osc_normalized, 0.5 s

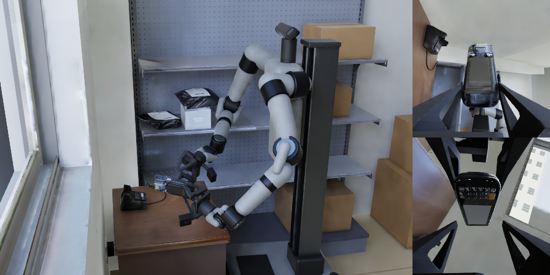R 429 178 211, 69 66 -30, -3 45 89, 88. L 405 235 178, 62 -71 32, 1 42 91, 67. Camera 494 1736 935, -10 -93 -34, -99 11 0

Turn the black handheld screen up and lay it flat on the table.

[0.041, 0.021, -0.026, 0.007, 0.009, -0.022, -1.00, 0.002, -0.061, 0.037, -0.002, -0.003, 0.000, -0.25]
